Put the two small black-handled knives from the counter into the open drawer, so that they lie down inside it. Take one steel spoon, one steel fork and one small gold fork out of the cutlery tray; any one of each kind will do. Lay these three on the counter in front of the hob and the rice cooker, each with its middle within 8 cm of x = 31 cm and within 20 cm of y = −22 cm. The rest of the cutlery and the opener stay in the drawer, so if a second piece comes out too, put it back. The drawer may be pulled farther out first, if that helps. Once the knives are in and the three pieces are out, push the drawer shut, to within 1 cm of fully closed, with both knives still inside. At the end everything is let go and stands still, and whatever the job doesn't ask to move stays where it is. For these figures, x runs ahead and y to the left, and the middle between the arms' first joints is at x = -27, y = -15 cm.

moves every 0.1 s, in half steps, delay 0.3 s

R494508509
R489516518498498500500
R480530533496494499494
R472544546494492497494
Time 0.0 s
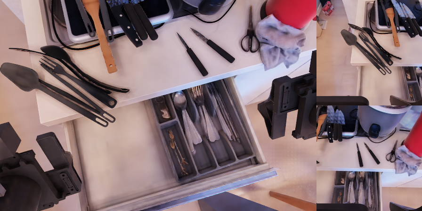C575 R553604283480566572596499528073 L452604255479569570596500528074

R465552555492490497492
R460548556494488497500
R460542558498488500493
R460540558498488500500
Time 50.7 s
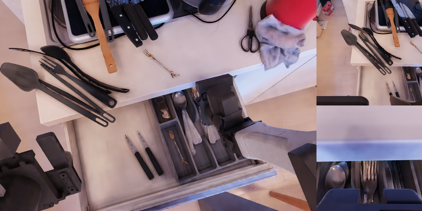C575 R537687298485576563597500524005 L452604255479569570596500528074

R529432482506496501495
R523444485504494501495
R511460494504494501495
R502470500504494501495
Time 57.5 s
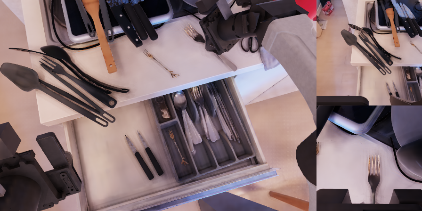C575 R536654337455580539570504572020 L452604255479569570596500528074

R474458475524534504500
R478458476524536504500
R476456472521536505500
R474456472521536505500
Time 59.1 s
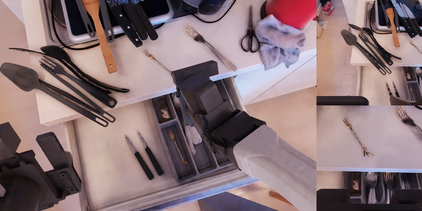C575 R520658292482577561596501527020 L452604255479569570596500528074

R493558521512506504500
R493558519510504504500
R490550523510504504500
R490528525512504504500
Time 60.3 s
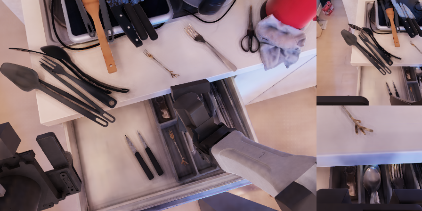C575 R519679294484574565597502522020 L452604255479569570596500528074

R497510518506504501500
R497502520508504501500
R493492521508504503500
R492488523510504504500
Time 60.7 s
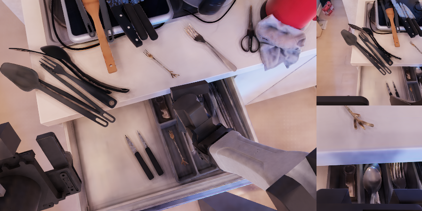C575 R519682294484574565597502522020 L452604255479569570596500528074

R493488521508504503500
R493488519508502503500
R495490519508502501500
R495490517506502501500
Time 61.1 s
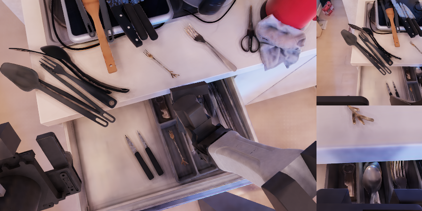C575 R519683294484574565597502522020 L452604255479569570596500528074

R496492514
R499496508
hold
R502502498
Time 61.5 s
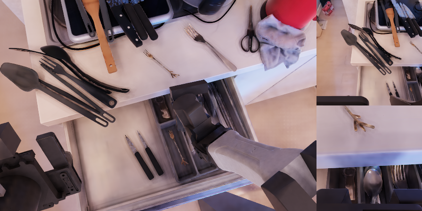C575 R518683295483573567598502522020 L452604255479569570596500528074

R503502496
hold
hold
hold
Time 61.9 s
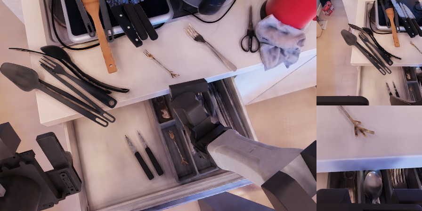C575 R517682296484572568598502521020 L452604255479569570596500528074

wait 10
R505510495
R507518493496502497500
R507518493
R509520493
R509522493496502497500
R511522494496502497500
R511522492494502497500
R511522494
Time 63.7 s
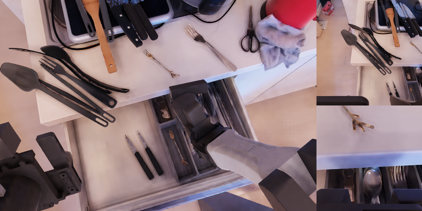C575 R518684296484573567598501521020 L452604255479569570596500528074

R509518495
R509516495496502497500
R507512497
R506508499
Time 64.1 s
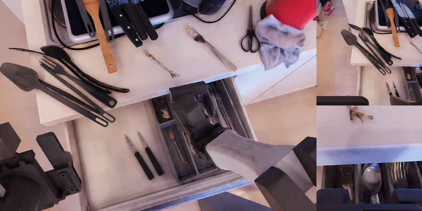C575 R519685295485574566598501521020 L452604255479569570596500528074

R506508499
R506508499
R504506499
R504504501
hold
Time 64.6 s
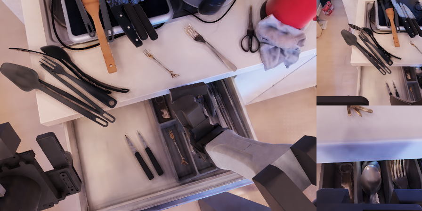C575 R519687294486575565598500521020 L452604255479569570596500528074

hold
R500500500500500500480
R500500500500500500480
R500500500500500500491
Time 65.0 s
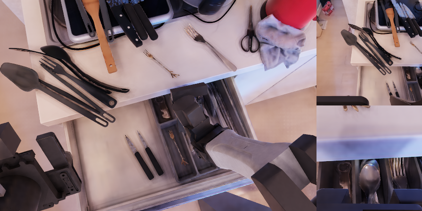C575 R520688294486575565598500521020 L452604255479569570596500528074

R498500500500500500491
R498500500500500500491
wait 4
R500492500
R500484500
R500476498
R500466498
R506450491
R510436487
R513424484
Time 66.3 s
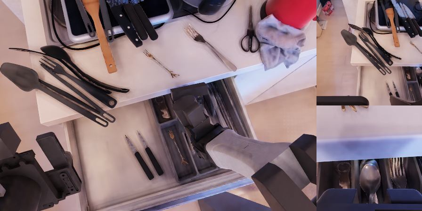C575 R520687294487575564598500520009 L452604255479569570596500528074

R513420480506498503491
R513432484506498503491
R510444485
R507462493
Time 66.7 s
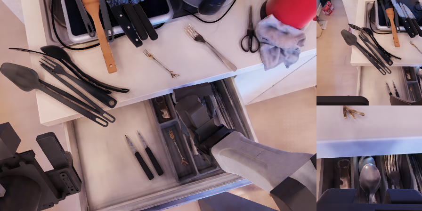C575 R522681291488577563598499520009 L452604255479569570596500528074

R505472495
R502476500
R500476502
R497474504506498503491
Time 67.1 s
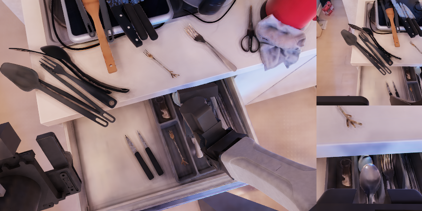C575 R524676289488576563598499520009 L452604255479569570596500528074

R497474506505498505491
R497476508505500505491
R497486506
R498496502
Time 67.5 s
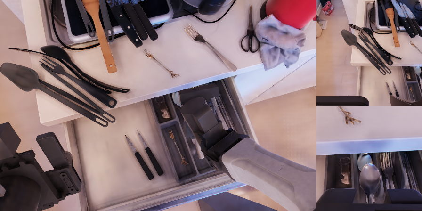C575 R524675288488577563598499520009 L452604255479569570596500528074

hold
hold
hold
hold
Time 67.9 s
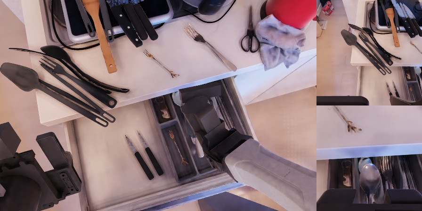C575 R524673289487575564598500520009 L452604255479569570596500528074

R498488502500496500491 L509508495498502500500
R498474500500492500491 L518516489
R500444500500486500491 L531528481494506499492
R500420498500480500491 L538536476492506499492
R500424498498480500491 L532526479496504499500
R500424500496476497491 L532528477496504499496
R498424502495472495491 L534530475496504499494
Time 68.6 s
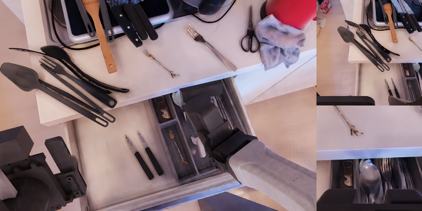C575 R524670289486575564598500522009 L455607254481570569596501526068

R498436498493474495491 L530526478
R496444514492474497491 L534528479496502499496
R492454527492472497491 L536532477496502501494
R489472543493470495491 L545538473494504501494
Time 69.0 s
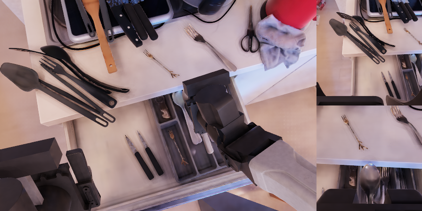C575 R525657290479574564595500531009 L461612251484573567598501522059

R485488554493470495491 L545542471492504499500
R483514556489472494491 L543540471494504499492
R485528552487472492491 L543542471494504499500
R486528550487474494491 L545542471494504499491
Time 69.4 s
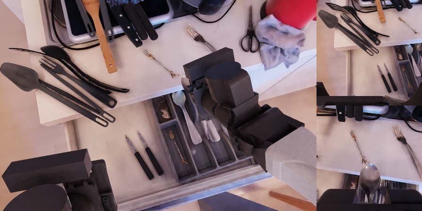C575 R524646296472573562591500541009 L468617246487576564598502517054

R483522554489474494491 L545540473494502499500
R481518558490474496491 L545540475496502499492
R480518560492474497491 L543540474496502499500
R483522556490474496491 L543540474496502499491
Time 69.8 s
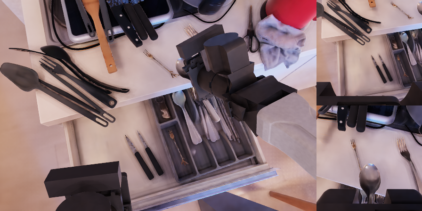C575 R522646308466575557586499552009 L477626240492580559599502511040

R483526554491474494491 L542540476496502497500
R483528554489474494491 L544540477496502497492
R483528552488474496491 L544542477496500497500
R486532548488474496491 L546542477496500497492
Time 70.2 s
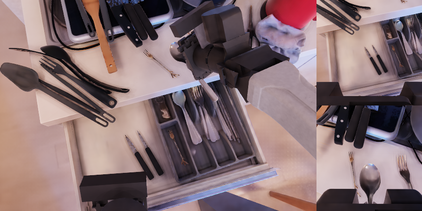C575 R519646320460574554580499560009 L484633235495583555600503506030

R489538545486474496491 L546544477494500499500
R491548531486478496491 L546546477492500499491
R491554517486484496491 L546548477492502499500
R494560499485490495491 L546550477494502499492
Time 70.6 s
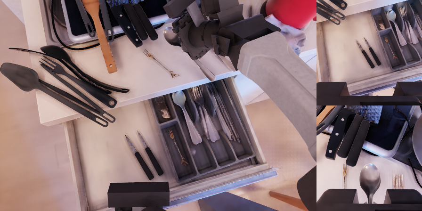C575 R517645331456574550574498567009 L491638231497585552600502501023

R492560497486492496491 L547550475494502497500
R492548497490494496491 L546550477494502497494
R495536495492496499491 L546550479494500497500
R495526493492496499514 L545552483494500497493
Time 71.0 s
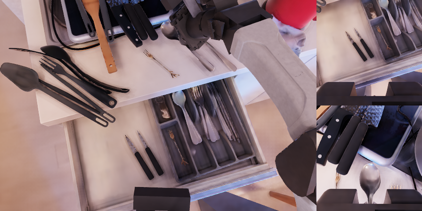C575 R516648338453575546569499572009 L499645226500588547600502496013

R495522495494498499500 L545556485494500497500
R495522495494498499511 L542560491
R495526493494498499495 L539562494
R497526493494498499500 L534566501505496495500
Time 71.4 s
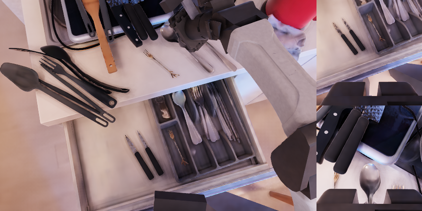C575 R516651338453577544568499573017 L507654220501591542600502491000

R497522493494498499500 L531566509507494495500
R499512496 L528568517509494495500
L525564522509496493500
R498494502 L521544522509496493500
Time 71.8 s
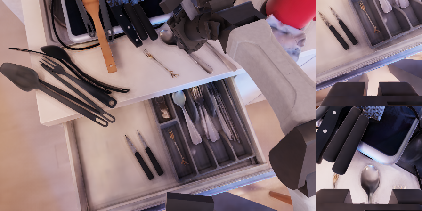C575 R516653338453577543568500573018 L511663218501592539599503490000

R498494502 L517536523509496493500
R500494502 L514530525509498493500
L509532520507498495500
L504530515505498497500
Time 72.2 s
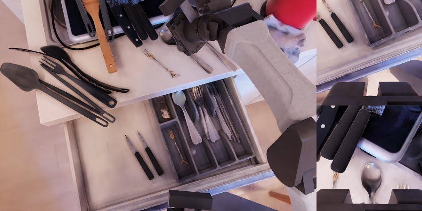C575 R516655337453578541568502574018 L513675218500592539600503491000

L502524512
L500520512
L498520510
L496522510
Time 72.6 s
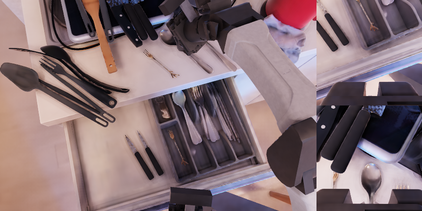C575 R515655338453578541568502574018 L515679220502592540600502492000

L497522508
L497518506
L497512504
L497508504
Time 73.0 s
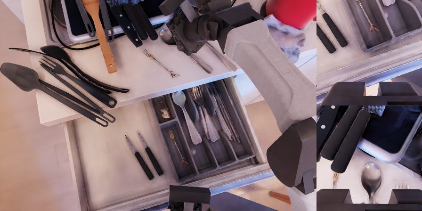C575 R515655338453578541568502574018 L515682221502591541600501493000

L496506501
L494506499
L494506497
L496504497
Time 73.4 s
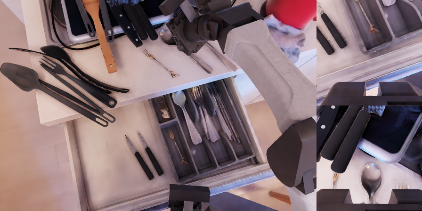C575 R515655338453578541568502574018 L515683222503591542600500493000

hold
hold
R500496502
R500496502
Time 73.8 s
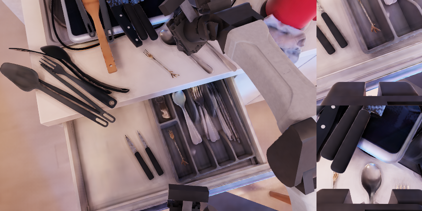C575 R515655337453578541568502574018 L514684222502591542600501492000

R500496502
R500496502
R500496502
R500496502
R498496500
R498496500
R500496502
hold
hold
R500496500
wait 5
R500484500 L496500512504500501500
R500472500 L495500521506498501500
R509450495500500500506 L490500535508496501500
R520432489500500500506 L491500545512496502500
R536434477500500500515 L490498561516496501500
R553444470500500500512 L492494576520496501500
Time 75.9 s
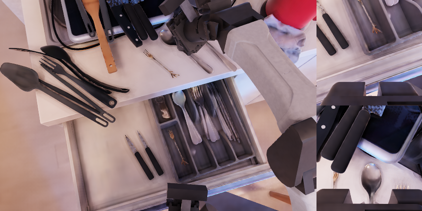C575 R515654338453578541567501574020 L514684223502591542600501493000

R567466462496500499518 L487492593526492502500
R569484464496500499509 L486490601528492502500
R564494468496498499517 L485490605530492503500
R560494467498498500509 L485488607532492503500
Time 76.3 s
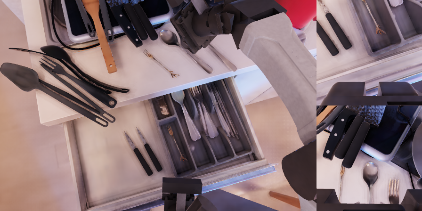C575 R520643334453577543567500574039 L511685227501590544600501495000

R555486470500498500518 L484486609532492505500
R555480470502498502510 L484484609532492505500
R548482479502496502513 L484482611532492503500
R539488482 L484482611532492503500
